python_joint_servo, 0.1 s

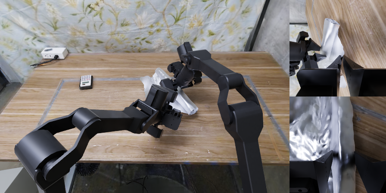R joints 12 138 122 -53 -8 -11, 536 -107 65, 32 21 -92, 43 -90 -6, 37. L joints -39 107 61 8 -1 86, 391 -59 86, 62 -47 -62, -53 33 -78, 2. Camera -39 17 635, 68 3 -73, 1 -100 -3
right.servo_j([0.215, 2.412, 2.132, -0.919, -0.140, -0.184])
right.gripper.move(0.037)
left.servo_j([-0.682, 1.876, 1.059, 0.146, -0.024, 1.496])
left.gripper.move(0.002)

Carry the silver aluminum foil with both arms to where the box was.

right.servo_j([0.227, 2.426, 2.134, -0.903, -0.144, -0.178])
right.gripper.move(0.032)
left.servo_j([-0.670, 1.882, 1.030, 0.184, -0.017, 1.499])
left.gripper.move(0.000)
